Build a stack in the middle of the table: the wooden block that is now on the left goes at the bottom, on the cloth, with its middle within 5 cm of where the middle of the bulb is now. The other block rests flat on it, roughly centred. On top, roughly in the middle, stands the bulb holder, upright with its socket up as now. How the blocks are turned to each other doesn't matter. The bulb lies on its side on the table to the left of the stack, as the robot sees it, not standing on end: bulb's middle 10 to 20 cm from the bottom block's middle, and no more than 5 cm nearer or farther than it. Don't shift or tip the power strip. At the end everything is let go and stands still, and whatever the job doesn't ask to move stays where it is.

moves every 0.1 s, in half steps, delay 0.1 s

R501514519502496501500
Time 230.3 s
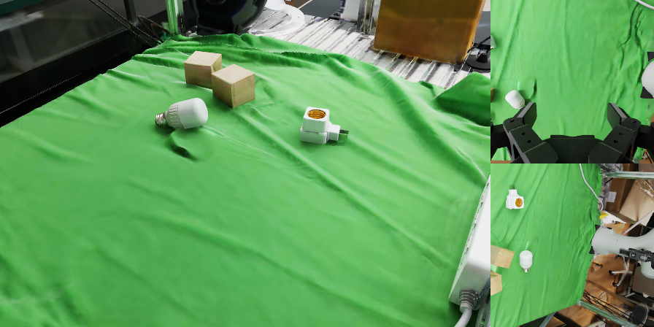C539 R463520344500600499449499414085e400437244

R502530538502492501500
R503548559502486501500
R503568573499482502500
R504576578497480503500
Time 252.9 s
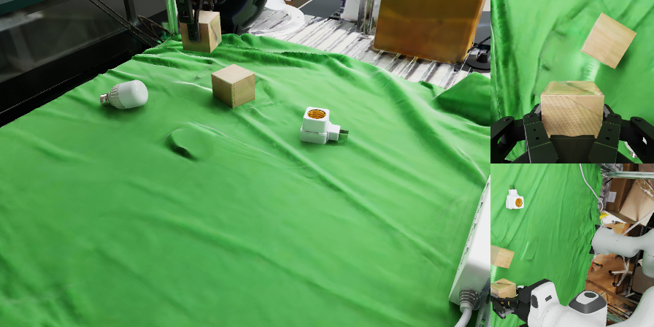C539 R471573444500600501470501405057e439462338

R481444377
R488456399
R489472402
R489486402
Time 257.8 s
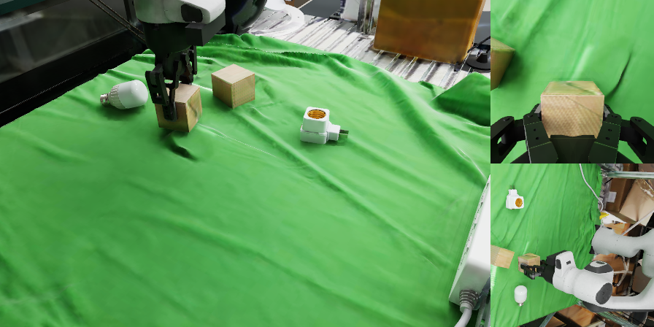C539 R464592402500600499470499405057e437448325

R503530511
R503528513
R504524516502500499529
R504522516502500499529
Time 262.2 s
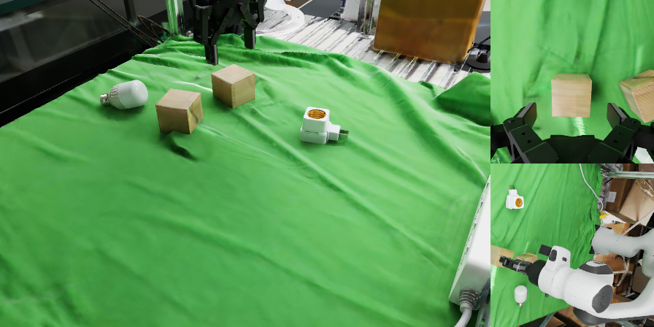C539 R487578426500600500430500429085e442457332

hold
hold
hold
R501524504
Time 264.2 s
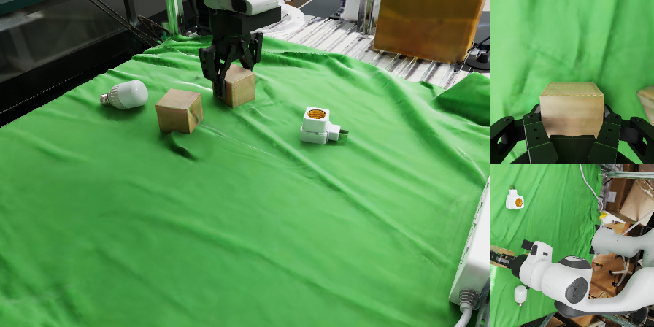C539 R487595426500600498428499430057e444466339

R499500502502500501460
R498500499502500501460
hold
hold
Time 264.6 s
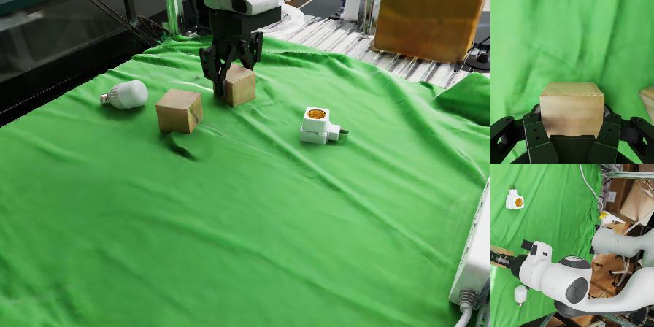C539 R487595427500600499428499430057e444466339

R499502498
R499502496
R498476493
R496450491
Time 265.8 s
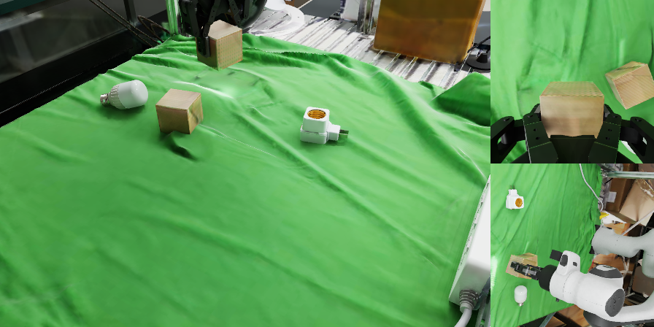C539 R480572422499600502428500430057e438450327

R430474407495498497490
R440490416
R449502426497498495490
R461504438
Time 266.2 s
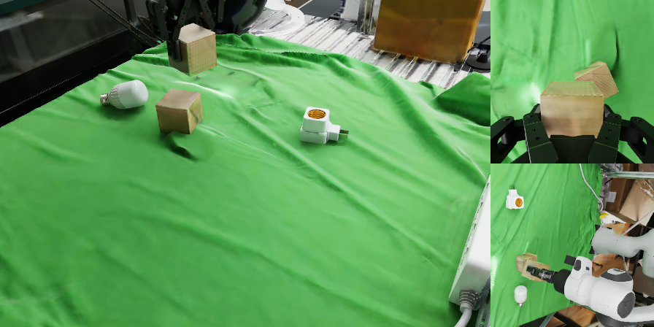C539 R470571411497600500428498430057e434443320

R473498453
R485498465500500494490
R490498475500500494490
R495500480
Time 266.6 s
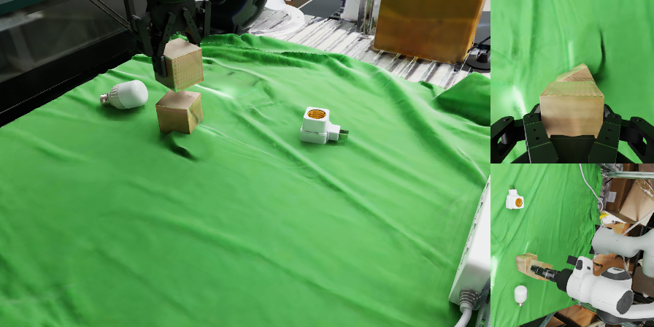C539 R465574406497600500428498430057e432442317

R494500482
R496500484
R495502486
R497502489
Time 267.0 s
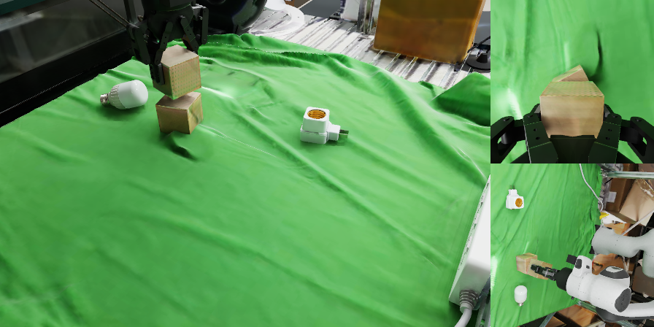C539 R464576404498600500428499430057e432441317

R497502489
R500498492
R502496494
R503492497
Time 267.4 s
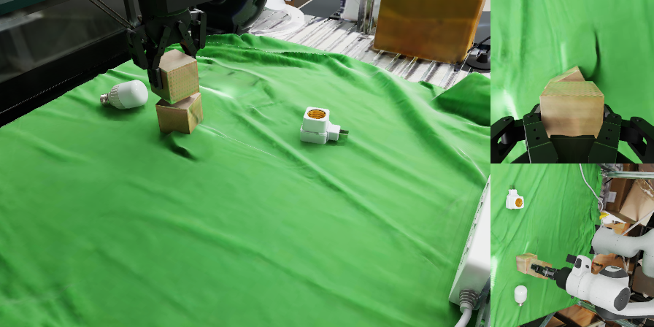C539 R463578403498600500428499430057e432441317

R503492497
R503492497
R501492498
R501492498
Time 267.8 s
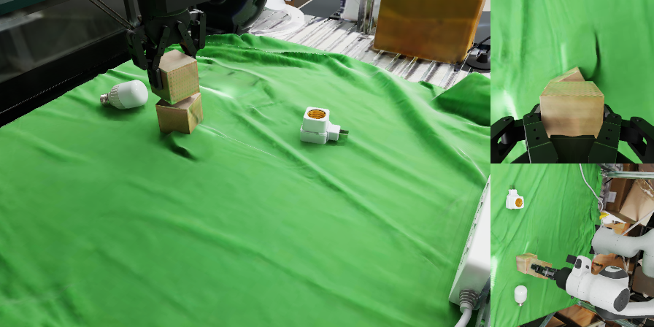C539 R463578403499600500428499430057e432441317

R503492497
R505492497
R503492497
R501494496
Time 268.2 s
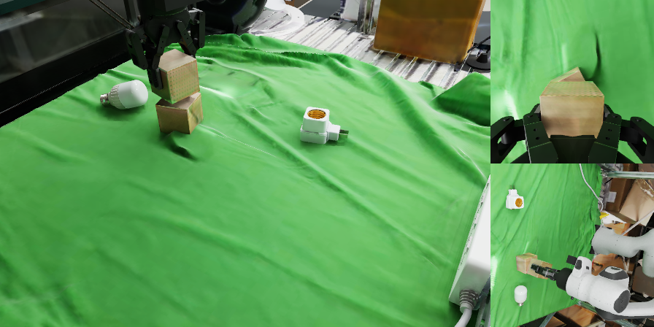C539 R464577403500600500429500430057e432441317

R499496498
R497498495
R497500495
R497502495
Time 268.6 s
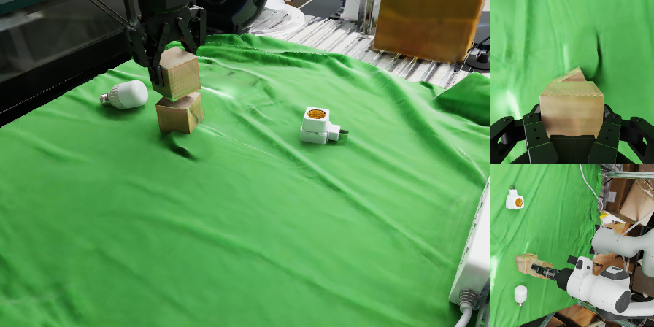C539 R464576403500600500428500430057e432441317

R499500496
hold
hold
hold
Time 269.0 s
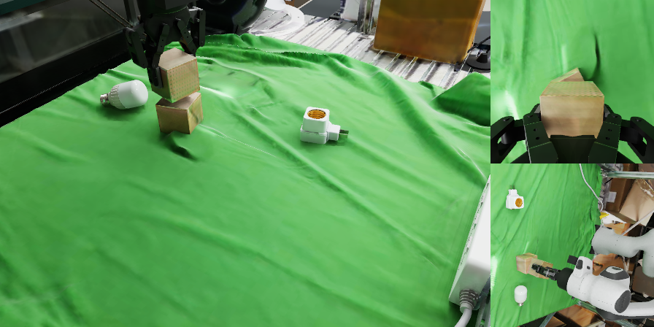C539 R464577403500600500428500430057e432441317

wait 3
R501510504
R502516507
R502524509
R503530511
R503532511
R505534514
R504532516
R506528518
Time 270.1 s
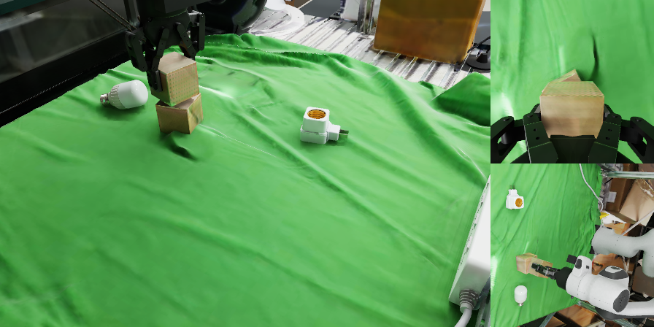C539 R463578402500600498428499430057e432441317

R506524518502500499528
R506522518502500499528
R506520518502500499528
R506520518502500499521
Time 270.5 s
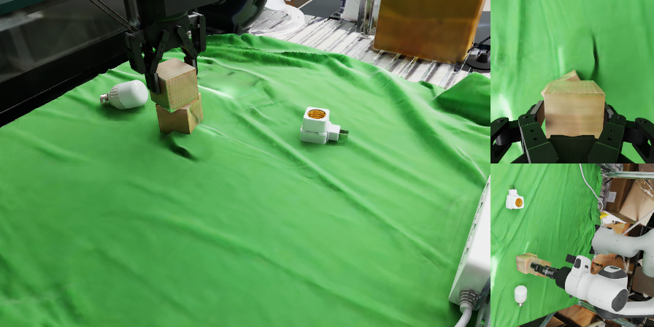C539 R463579402500600498428499430070e432442318

R504520516502500501509
R503516513
R503510513
R501504511
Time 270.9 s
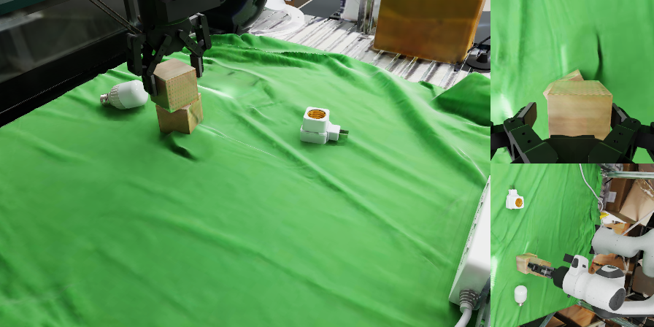C539 R464581403500600499429500430085e432443320

R500498506
R498496501
R497496497
R497496497
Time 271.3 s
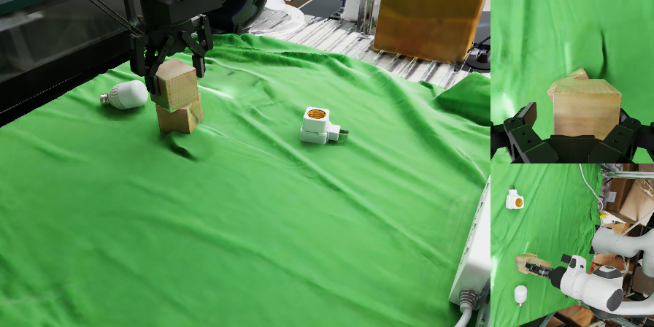C539 R464582404500600500429500430085e433444320

R496470491
R495442486
R496400484
R498366485
R535364478500490500500
R569378473500482500500
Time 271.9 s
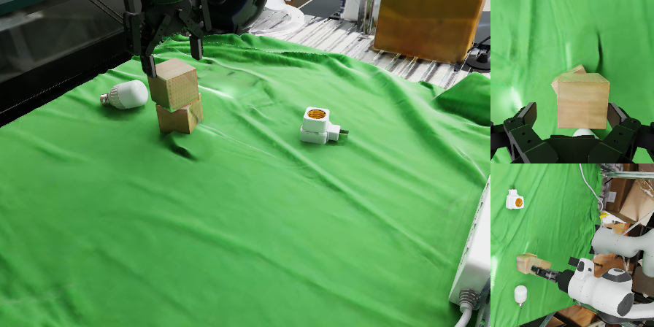C539 R464571405500600500429500430085e432440316

R596424466498476499500
R607464464496474499500
R600494467496474499500
R592512473496474499500
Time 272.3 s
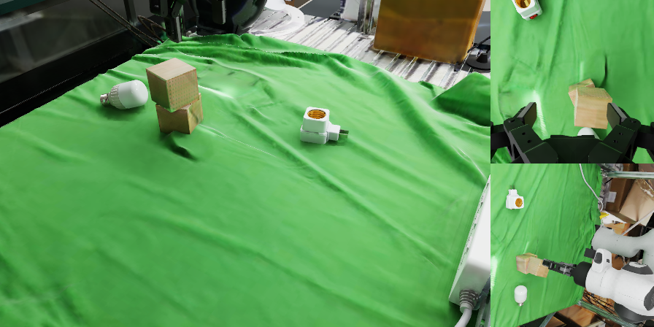C539 R478558402500600501436501423085e433437308

R588520480496474501500
R587524486496474501500
R590530489496474501500
R592534489498476501500
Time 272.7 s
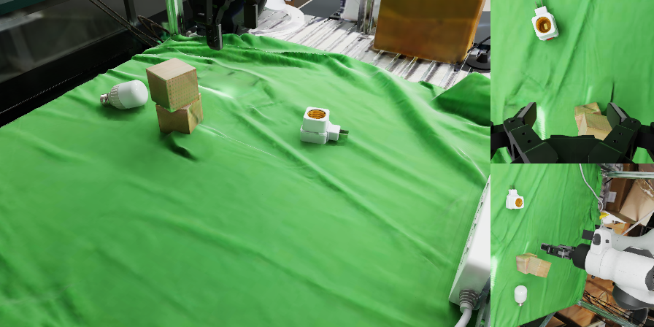C539 R491560399501600501446501416085e437438310

R590534489498476501500
R587538490498476501500
R587542492499476502500
R585544494499478502500
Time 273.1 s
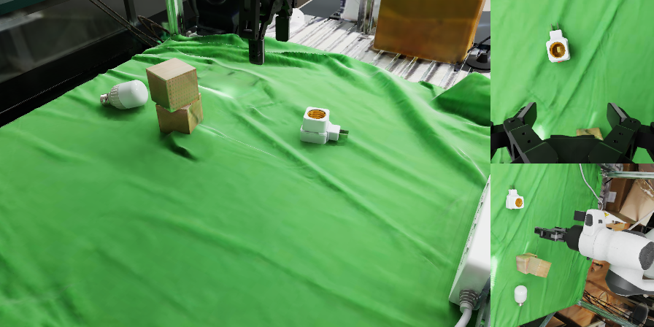C539 R505565396501600499457500410085e443442314

R578550496501480502500
R568550500501482502500
R558546501501484502500
R547540504502486501500
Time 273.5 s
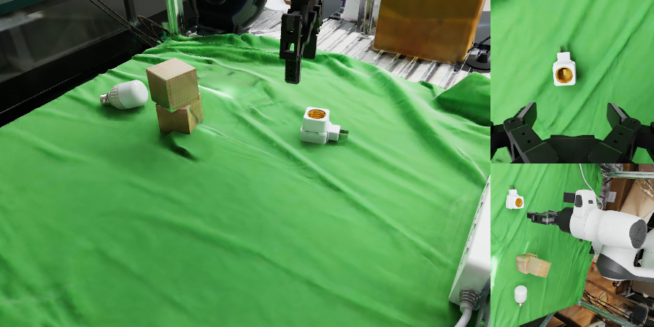C539 R516571394500600499466499406085e449447317

R533528507502490501500
R523524508502492501500
R516522509504494501500
R512520507504494501500
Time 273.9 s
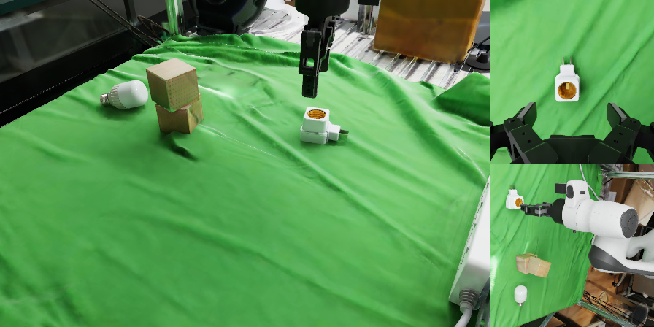C539 R521576393500600498470498405085e453451320

R511522505
R511520505
R511520505
R511520505
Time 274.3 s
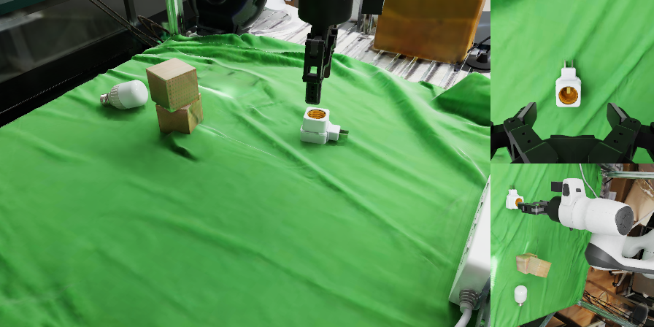C539 R522579393501600498471498404085e454453321

R509514505
R507510506
R507504506
R505502505
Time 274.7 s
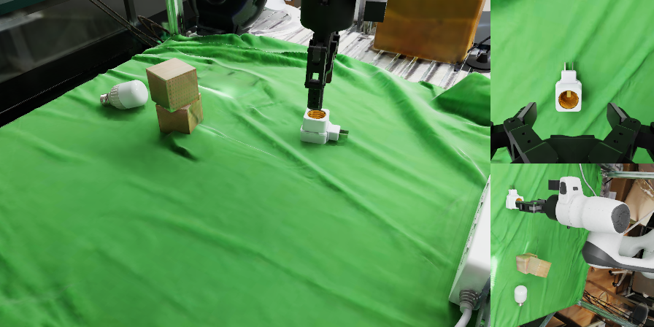C539 R523581393500600498471498404085e455454322

R505500505
R503502505
R503502505
R501502502
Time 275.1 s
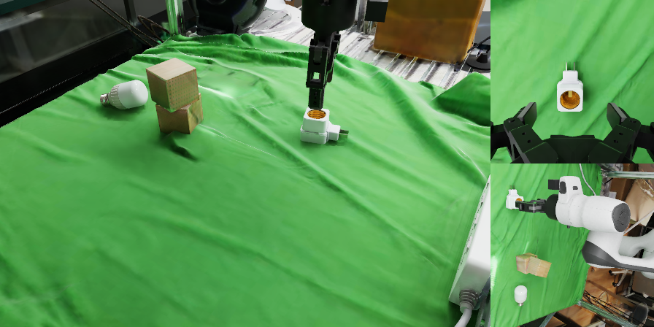C539 R524581394500600499472499404085e455454322

hold
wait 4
R503524505
R504548507500506500500
R504568507
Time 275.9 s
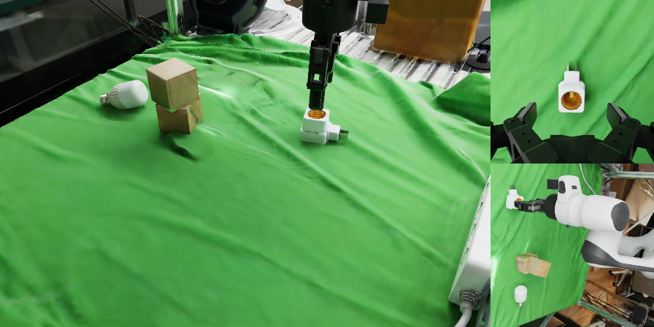C539 R524582394500600500472500404085e456455323

R505580505
R503572505
R503560505
R503542505
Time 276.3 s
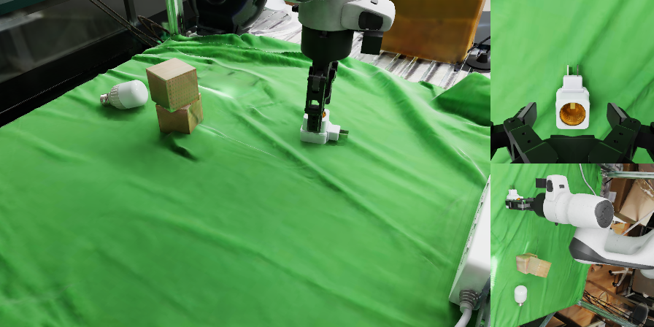C539 R524593394500600500471500404085e459460326

R503526505
R501514502
R501506502
R500500500
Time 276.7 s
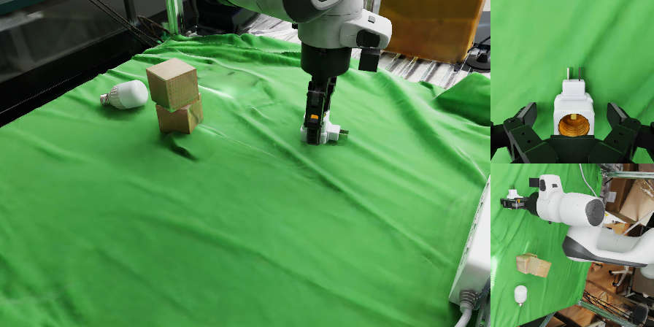C539 R524598395500600500471500404085e460464328

R498500499
R498498499500502500460
R498498499500502500460
R498498499500502500460
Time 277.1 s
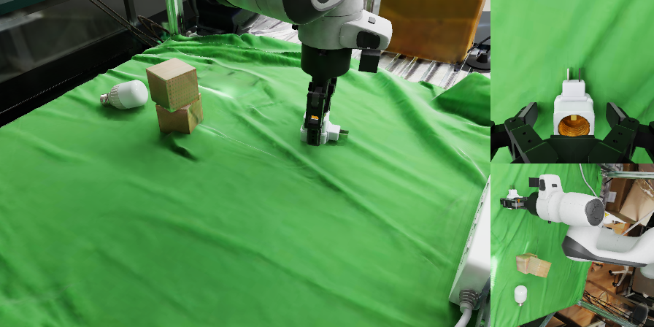C539 R524599395500600500471500404075e460464328

R498498499500502500460
R498498499500502500460
R498498499500502500460
R498500499498502499460
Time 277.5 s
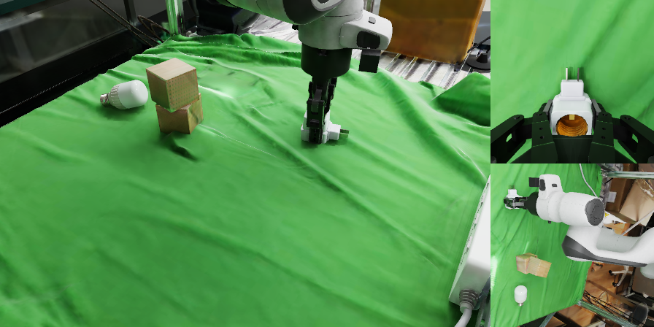C539 R524599395500600500471500404042e460464328

R498498499498502499460
hold
hold
hold
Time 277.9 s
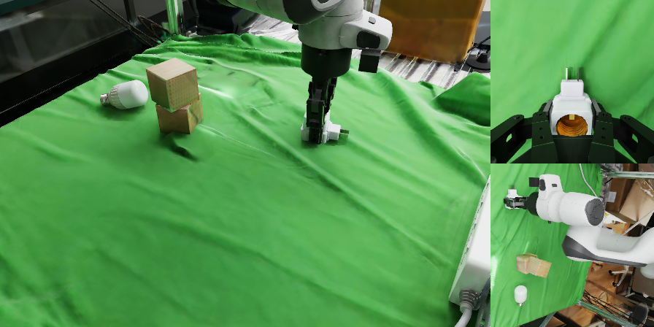C539 R524599395500600500470500405042e460464328

hold
R494476498
R490452497
R467416499
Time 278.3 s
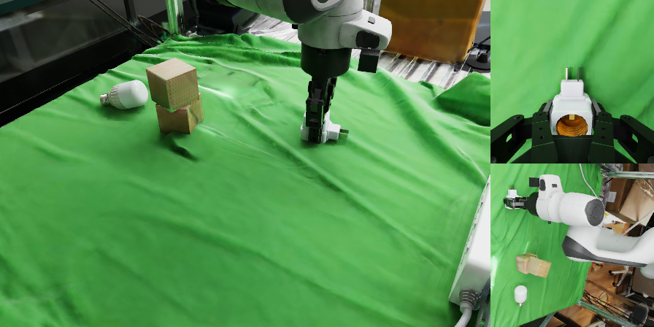C539 R524598395500600500469500405042e460463328

R447386498
R421372495
R401370490
R387380482
